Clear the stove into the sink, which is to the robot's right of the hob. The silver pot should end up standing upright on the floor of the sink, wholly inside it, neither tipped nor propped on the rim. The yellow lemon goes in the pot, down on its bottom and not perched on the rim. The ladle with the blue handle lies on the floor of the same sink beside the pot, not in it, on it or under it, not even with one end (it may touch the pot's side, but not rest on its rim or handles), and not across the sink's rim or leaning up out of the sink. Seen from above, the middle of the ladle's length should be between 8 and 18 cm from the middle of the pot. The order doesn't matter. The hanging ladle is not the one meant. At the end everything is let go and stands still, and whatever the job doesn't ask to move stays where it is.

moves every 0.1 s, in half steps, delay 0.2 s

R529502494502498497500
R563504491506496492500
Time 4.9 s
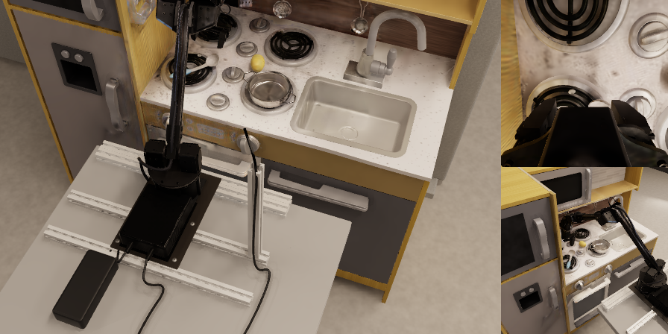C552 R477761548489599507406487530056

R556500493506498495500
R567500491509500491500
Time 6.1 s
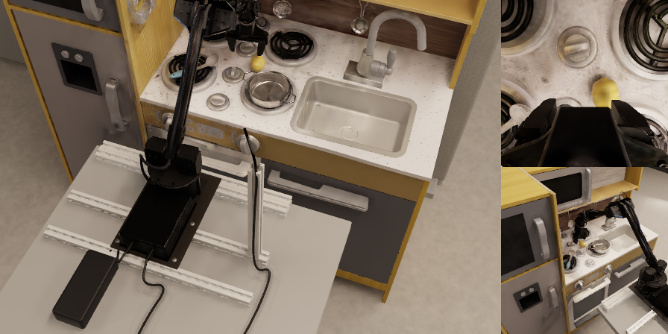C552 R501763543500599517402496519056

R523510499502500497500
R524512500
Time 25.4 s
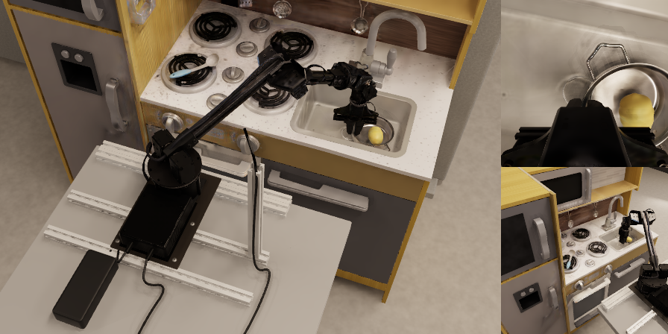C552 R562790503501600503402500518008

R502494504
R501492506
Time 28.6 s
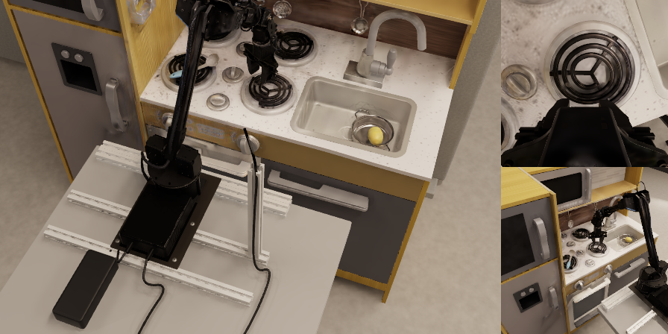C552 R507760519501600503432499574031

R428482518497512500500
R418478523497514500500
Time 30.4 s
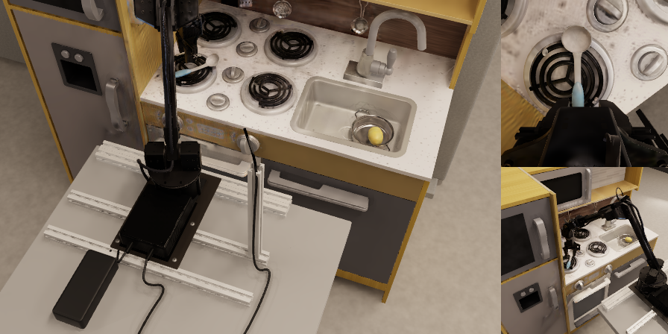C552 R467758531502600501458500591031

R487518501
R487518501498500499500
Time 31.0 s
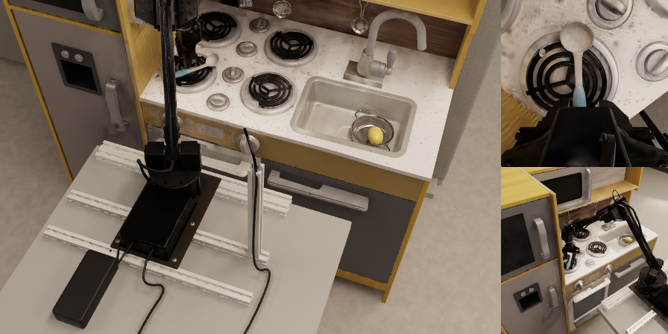C552 R467762531502600501459500591031

R492502501
R492502501
R493502500
R496502499
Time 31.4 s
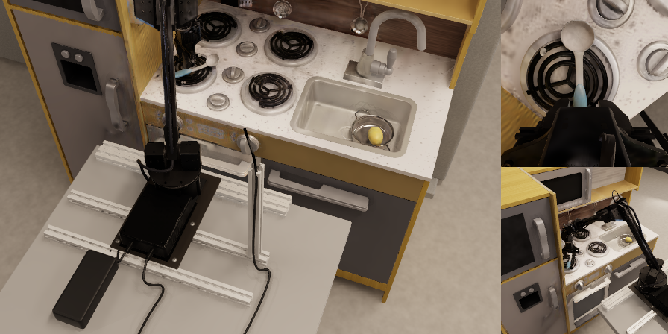C552 R466762531502600501459500591031

hold
hold
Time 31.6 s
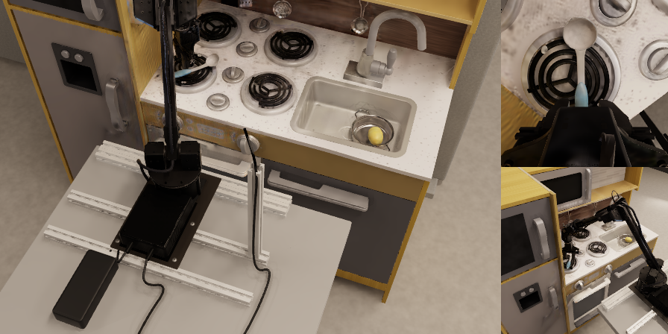C552 R466762531502600501459500591031

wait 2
R500524503
R501546506
R500552500
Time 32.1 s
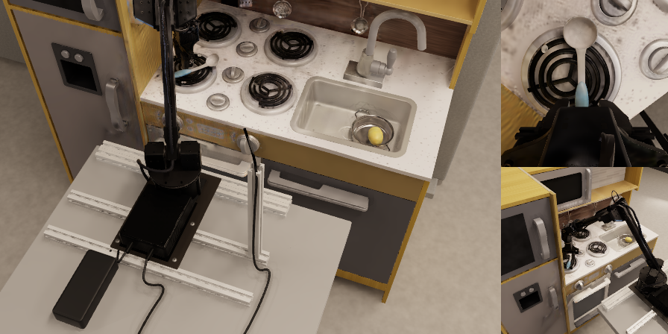C552 R465763532502600501459499591031

R500546497
R501532498
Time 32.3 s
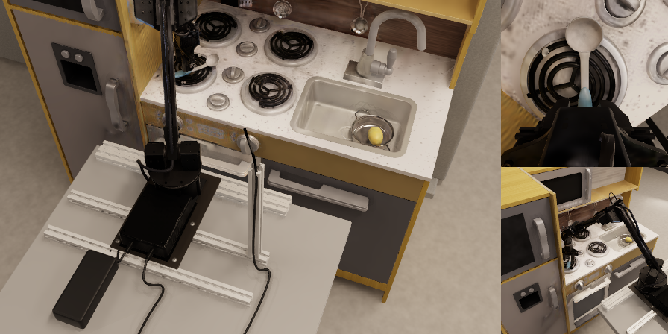C552 R465767532501600502459499591031

R501524498
R500512500500500500469
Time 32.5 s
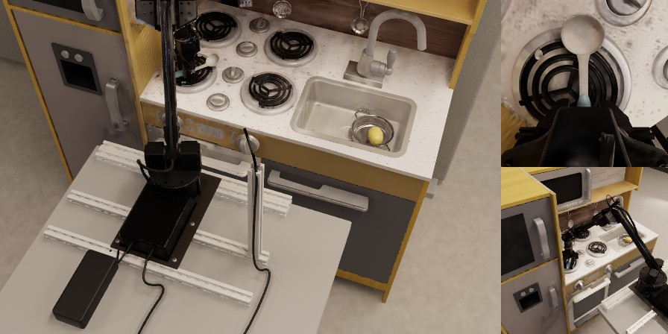C552 R465771532502600501459500591031

R500506500500500500469
R500506497500500500482
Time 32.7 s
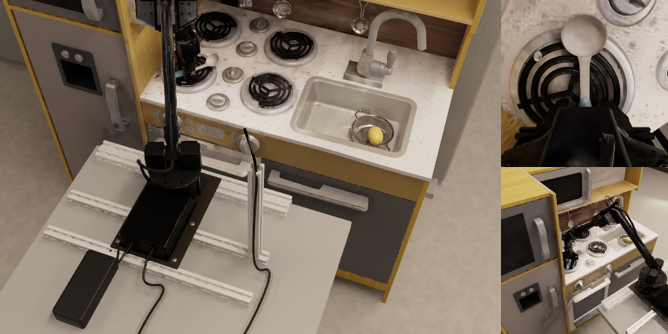C552 R465772533501600502459499591025

R501506496498500499485
R500506497498500499485
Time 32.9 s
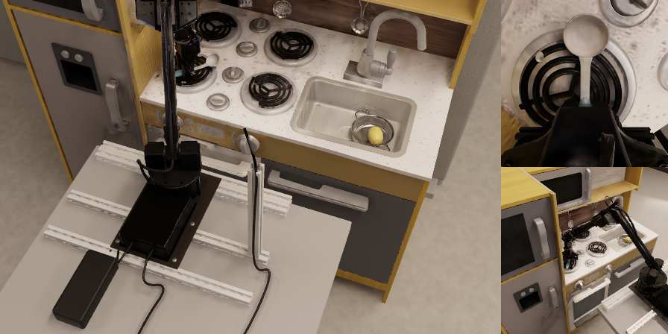C552 R465772533501600502459499591016

R500506497500500500485
R500492497
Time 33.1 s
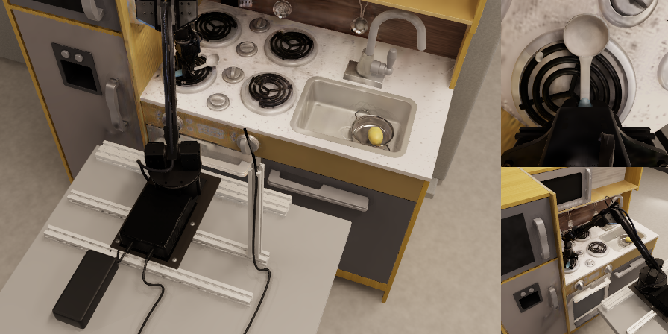C552 R465772533502600502459499591016

R500478500
R500448503
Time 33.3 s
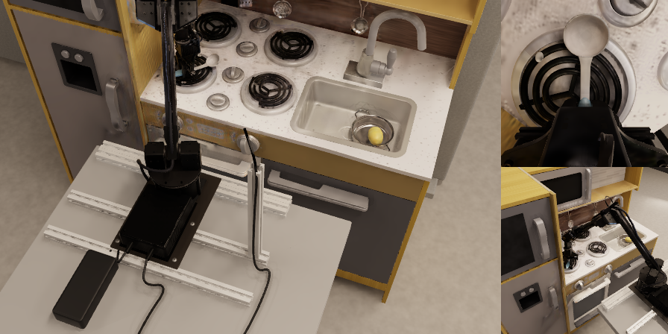C552 R465772533502600502459499591016

R499420502
R499436502
R501460506
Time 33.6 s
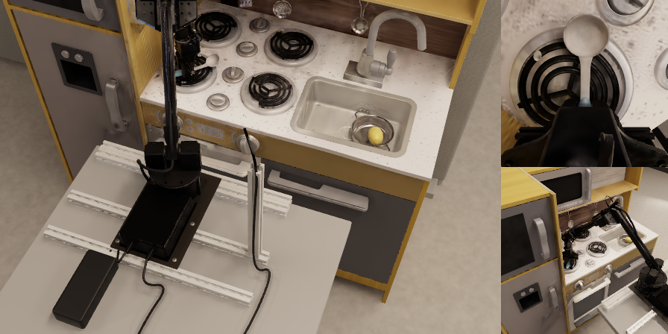C552 R465770532502600500459500591016

R502482501
R501488498
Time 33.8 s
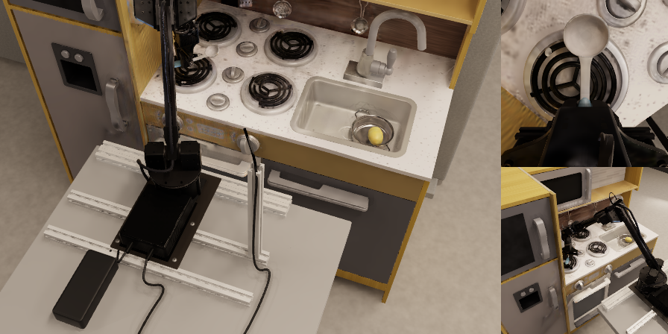C552 R465765533502600502459498591016

R501488498
R501488498
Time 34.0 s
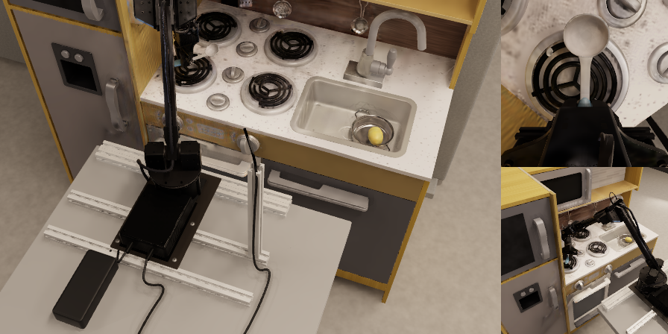C552 R465765533502600503459498591016

R500492500
R500494500
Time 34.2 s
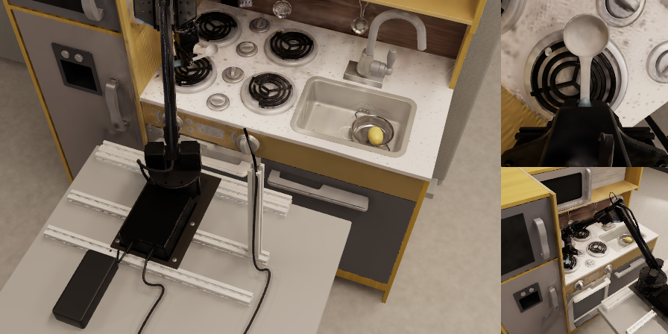C552 R465764533502600502459499591016

R500496500
hold
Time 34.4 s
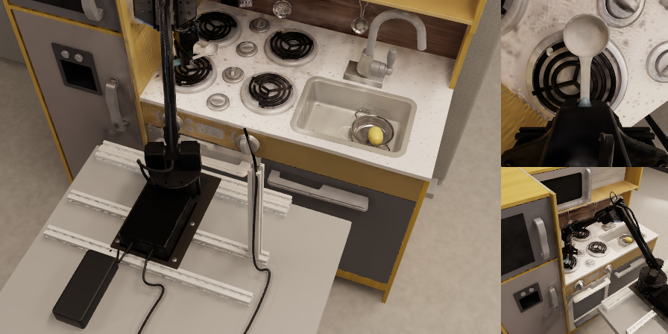C552 R465764533502600502459498591016

hold
hold
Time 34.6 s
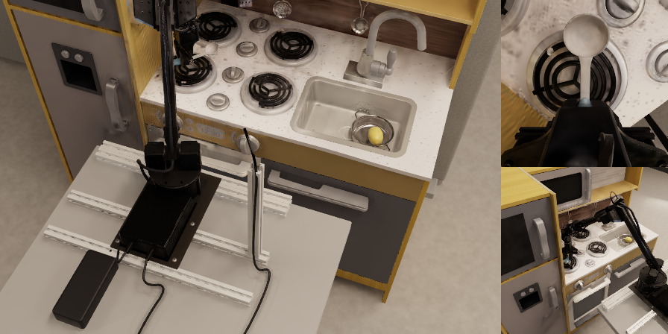C552 R465763533502600503459498591016

R528500488500492500490
R557498479500486500490
R559496483500490500490
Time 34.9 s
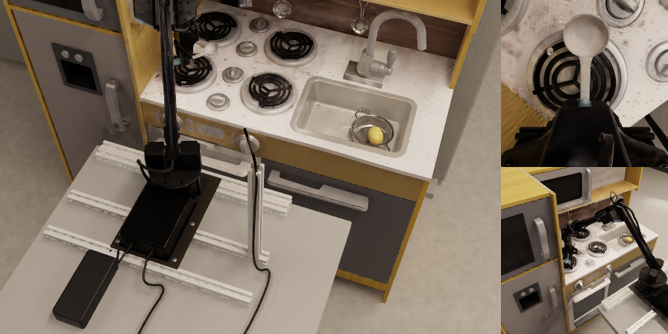C552 R465763532502600502457499590016

R571494487503492500490
R582496482503486500490
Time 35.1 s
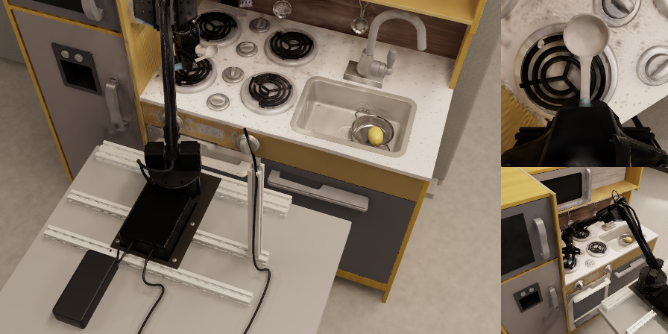C552 R467763530501600500450501587016

R588498476503484500490
R566498486503494500490
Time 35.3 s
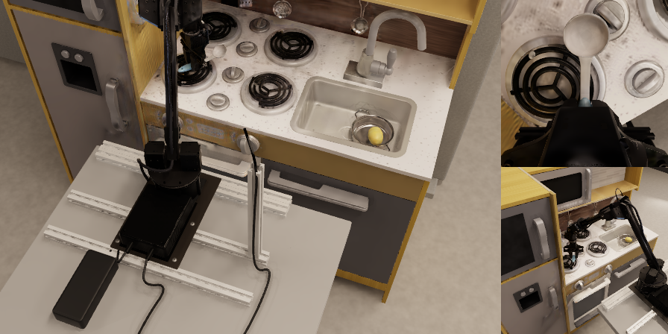C552 R472763528501600500444500583016

R568500484503492500490
R575500480503482500490
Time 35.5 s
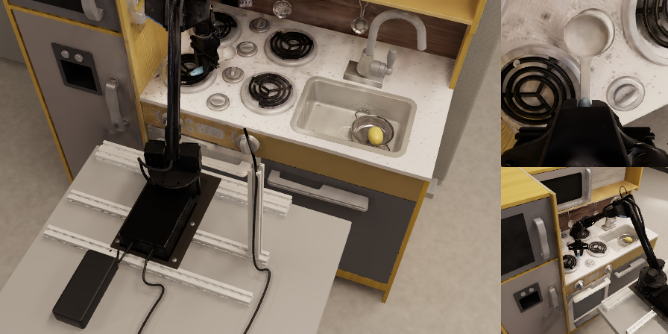C552 R479763526501600500439500580016

R585500474503480500490
R592502474503482500490
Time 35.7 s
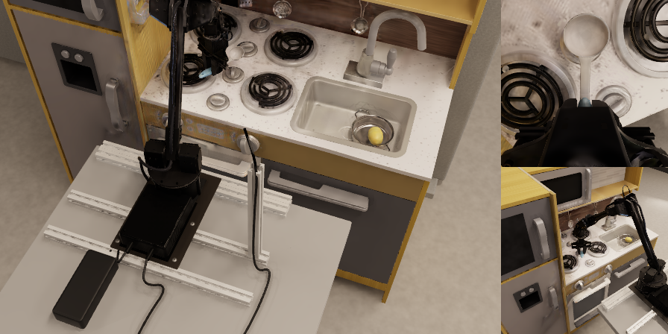C552 R484763525501600501433500575016

R592502474504482498490
R582502475504482498490
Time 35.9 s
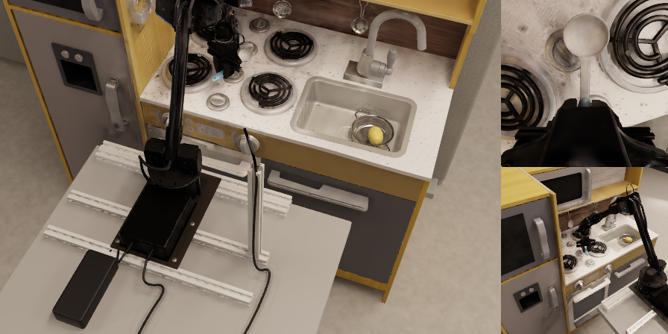C552 R490763523500600501426500568016

R581506472503482500490
R584506471501478498490
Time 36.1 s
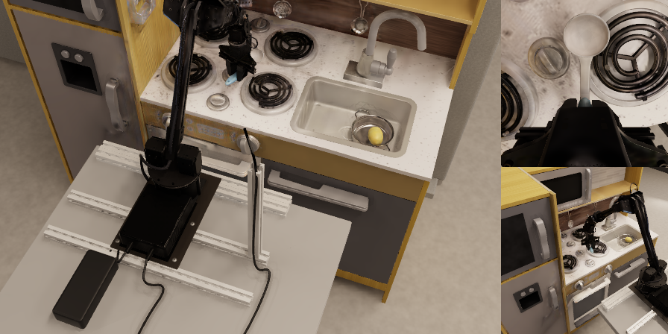C552 R497764521500600502420499561016

R580506473501484498490
R580508473503484500490
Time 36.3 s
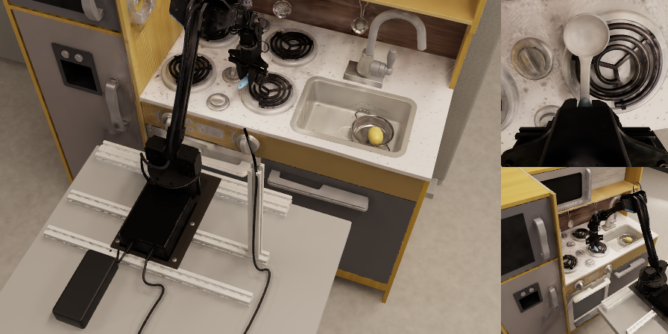C552 R503764518500600502414499552016

R582512470503478500490
R577512474501482498490
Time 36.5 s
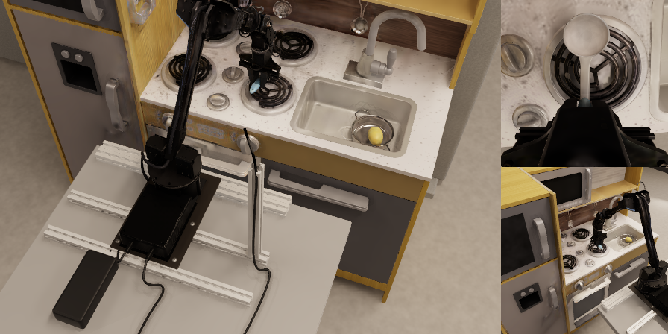C552 R509764516500600503410499544016

R580518471501484498490
R582520470500480500490
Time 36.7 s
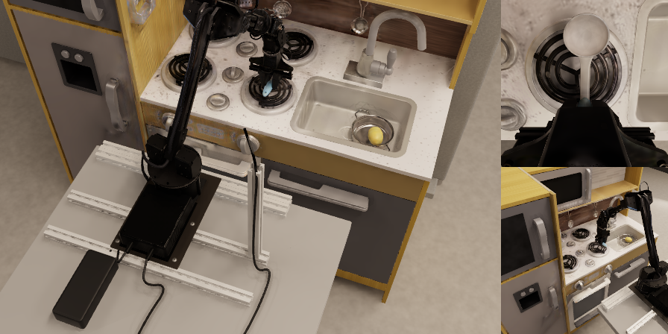C552 R516764514500600503406499534016

R578520470500482500490
R576526468500484500490
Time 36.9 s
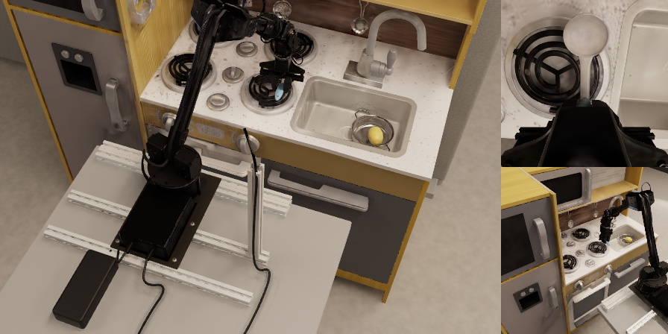C552 R522765513501600504403500525016

R577530464500482500490
R579532465500482500490
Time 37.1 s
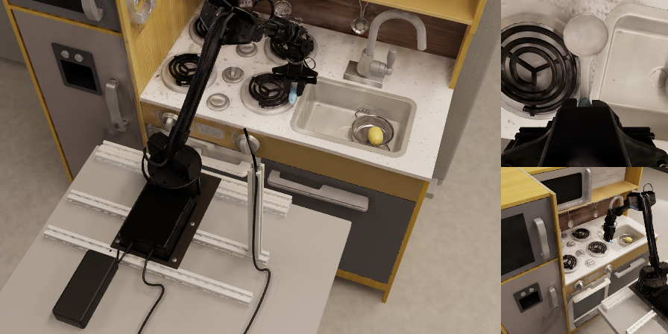C552 R528766511501600505401500516016

R577540464499484502490
R574548464500484503490
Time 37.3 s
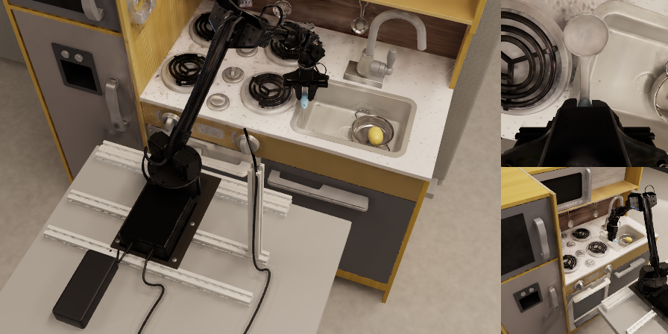C552 R535768509501600505400501507016

R570554464500484503490
R545538471499494502490
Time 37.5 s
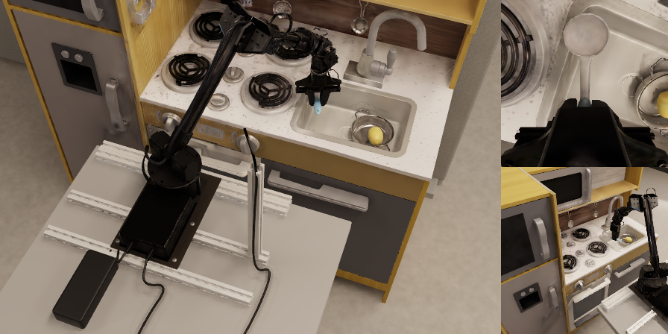C552 R541771507501600505400501498016

R533546474499496502490
R530554482499490502490
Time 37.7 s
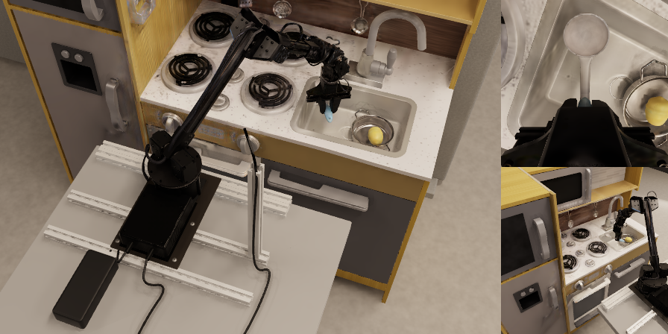C552 R547775505501600505400501492016

R524546487499494502490
R513546485500500503490
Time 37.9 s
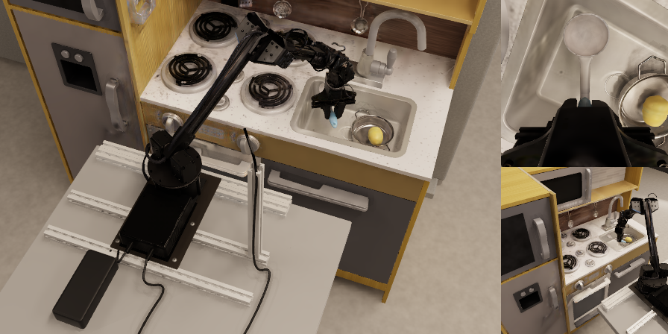C552 R549778504500600505401501488016

R510544490502498501490
R507540493
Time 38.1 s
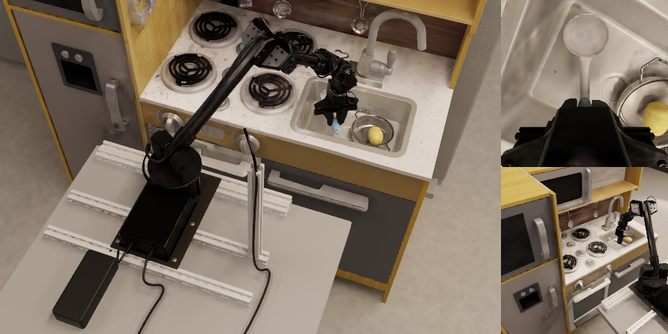C552 R550782503499600504401499486016

R507534493
R507528493500500500490
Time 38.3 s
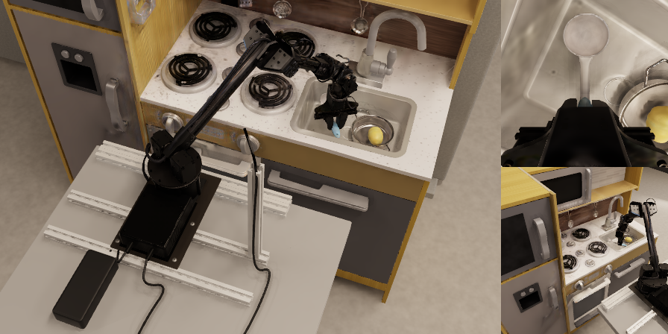C552 R550785503498600504401499484016

R509524494
R509524494
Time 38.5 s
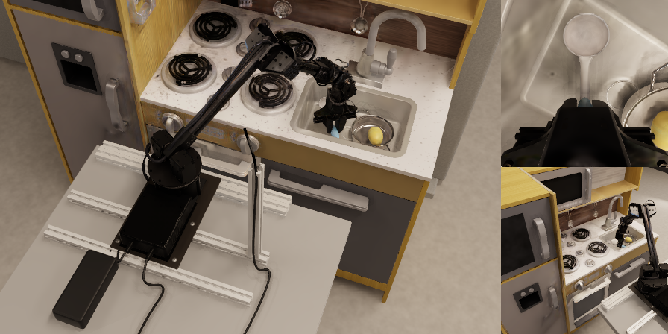C552 R550788502498600504401499484016

R507524493
R507524493
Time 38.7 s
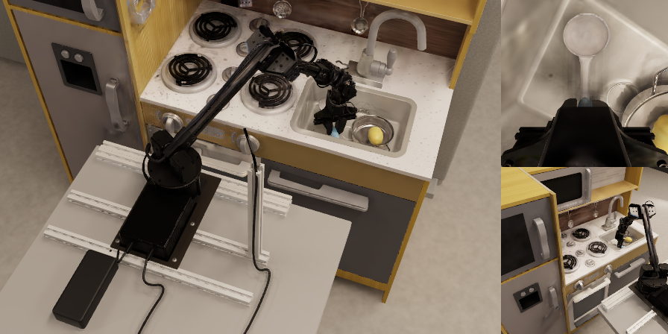C552 R550790503498600504401498483016

R507520493
R509514494
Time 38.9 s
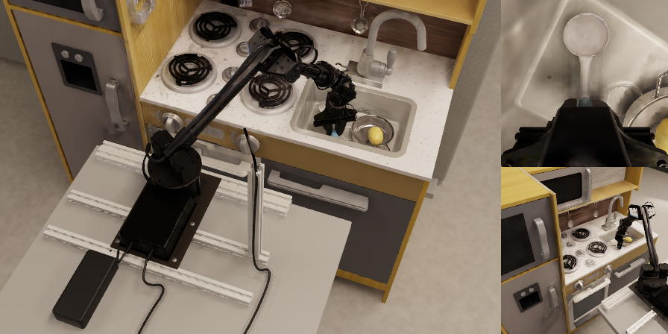C552 R550791502498600504401498483016

R509510494
R509506494
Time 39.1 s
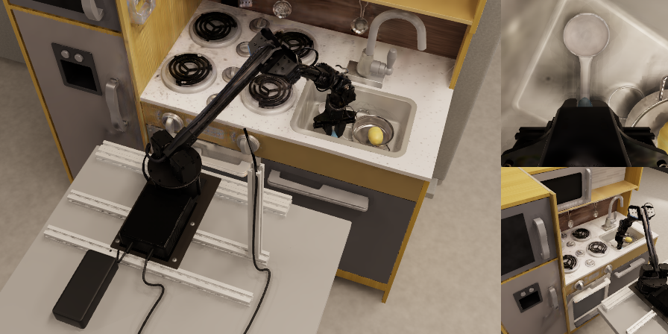C552 R550792502498600503401498483016

R509504494
R509506494
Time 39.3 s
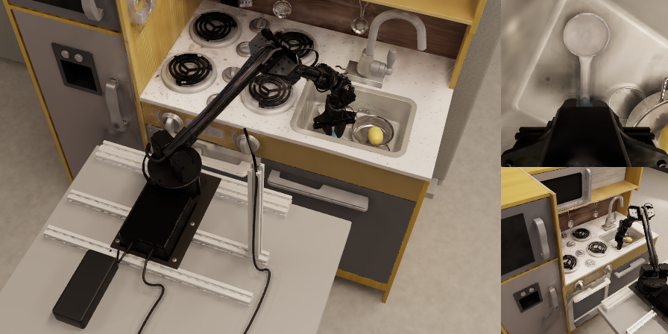C552 R550793502498600503401498483016

R509506494
R507504497
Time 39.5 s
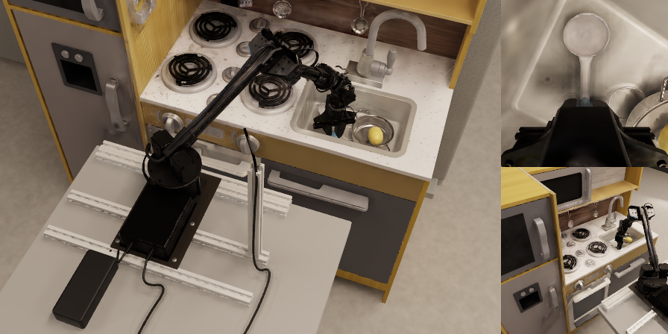C552 R550793502498600504401498483016

R504504498
hold
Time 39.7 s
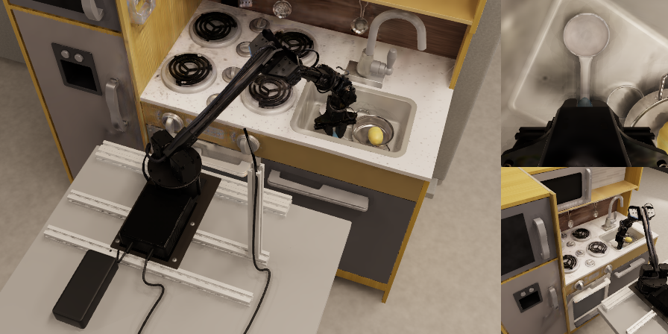C552 R551793502498600504401499483016

hold
hold
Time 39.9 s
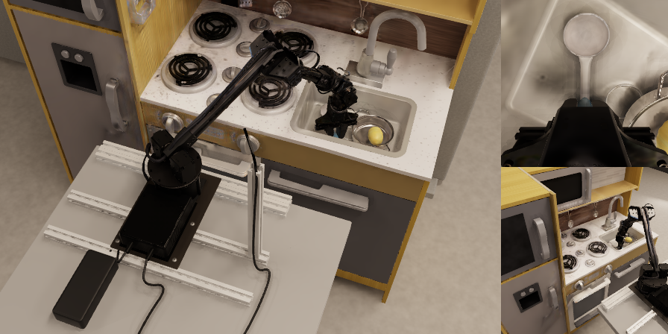C552 R551793502498600504401499484016

R500500500500502500514
R500500500500502500513
R500500500500500500510
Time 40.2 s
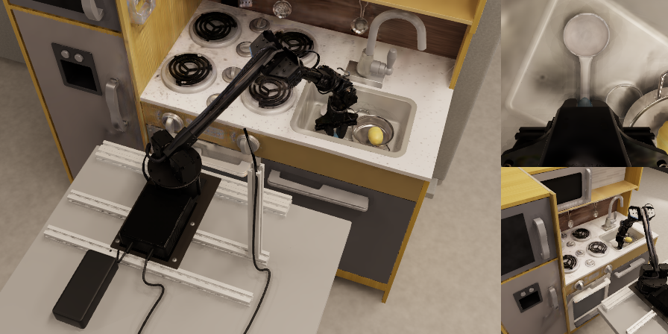C552 R551793502498600504401499484017

hold
hold
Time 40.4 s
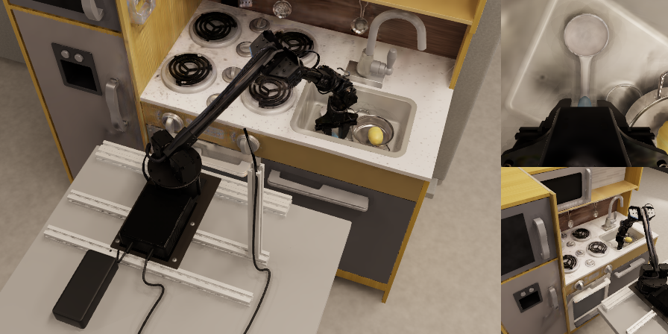C552 R551793502498600504401499484027

hold
hold
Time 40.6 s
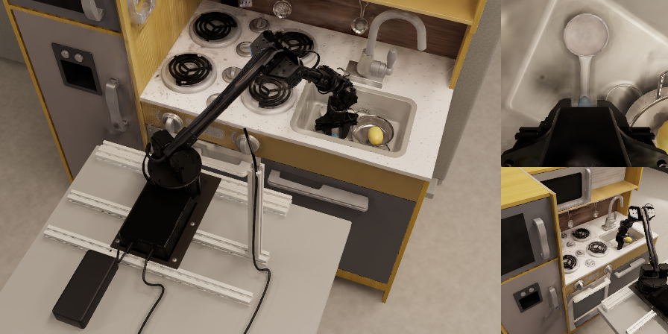C552 R551793502498600504401499484027

R500478500
R500458500
R497430498500500500528
R502396501501500498528
R499382502501500498517
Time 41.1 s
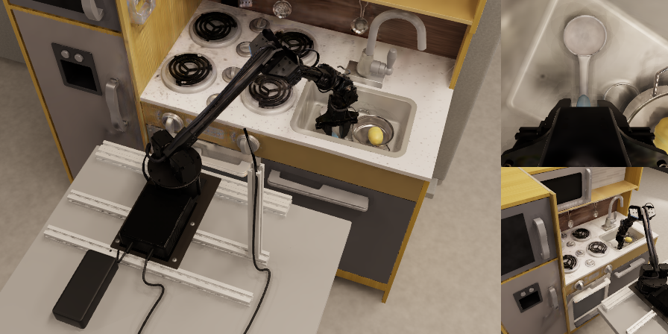C552 R551791502499600504401499484033

R496380499
R486396492
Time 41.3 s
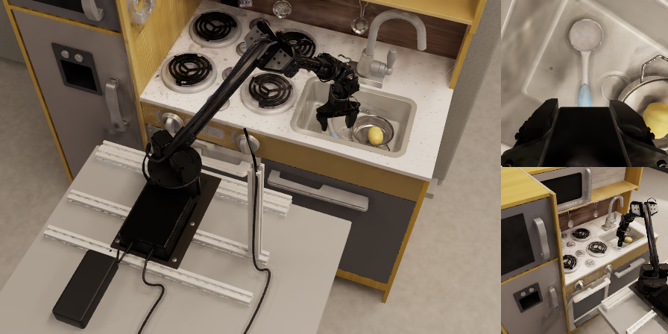C552 R551781502499600504401499484054

R476410488
R481446492
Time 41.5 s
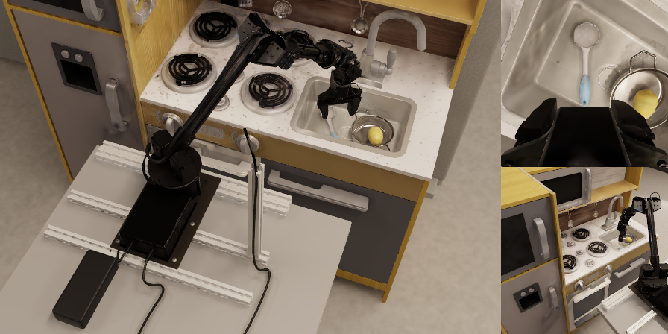C552 R551771502499600505401500484055

R491474499
R494492501
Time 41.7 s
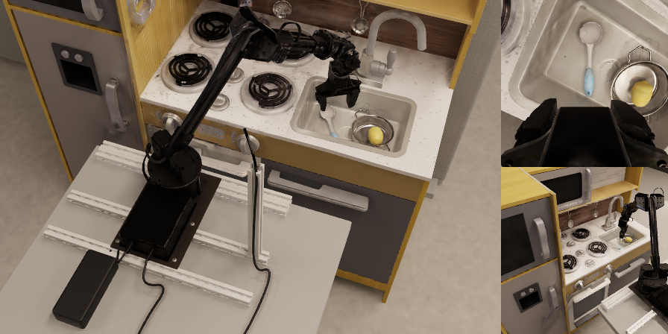C552 R549764500500600505401500484055

R493496500
R493496500
